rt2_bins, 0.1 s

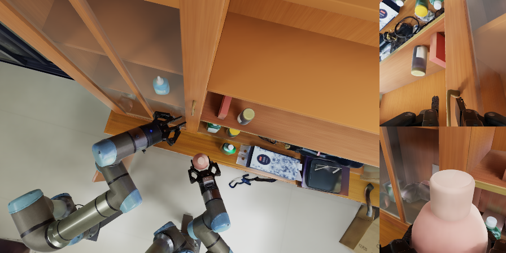R 505 -265 799, 77 40 -50, 46 -89 0, 73. L 614 -153 1059, 59 -61 -53, 72 69 1, 22. Camera 444 -223 1919, 18 4 -98, 22 -98 0

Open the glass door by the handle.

0 128 128 128 128 128 128 156 134 122 128 128 128 128 192
